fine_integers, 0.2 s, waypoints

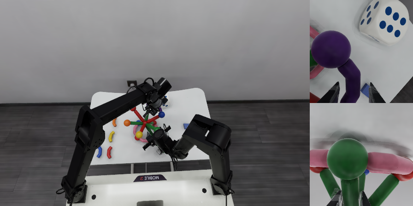R 282 -13 59, 69 43 -58, -58 81 -9, 17. L 371 -60 161, 33 -16 -93, 63 -69 34, 30. Camera -101 -23 925, 54 -2 -84, -5 -100 -1
28245,-1302,5939,-7201,20825,2526,1722,37124,-5950,16135,26365,10632,3715,2956

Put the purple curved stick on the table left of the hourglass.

28227,-1297,5940,-7213,20819,2507,0,37348,-5957,15660,26417,10489,3726,3028
